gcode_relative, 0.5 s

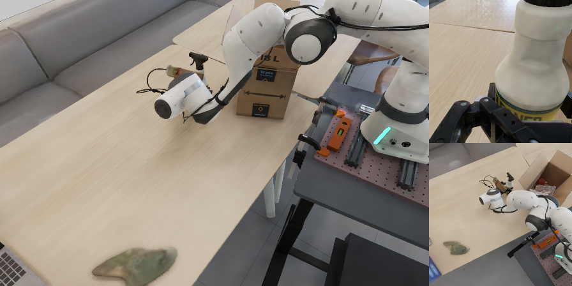R 703 17 89, 16 -91 -39, -99 -17 -1, 68. Camera 161 834 848, 33 -57 -75, -86 -51 1

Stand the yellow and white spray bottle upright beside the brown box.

G91 G1 X0.5 Y-0.1 Z-11.5 A0.0 B0.0 C0.0 S29.2
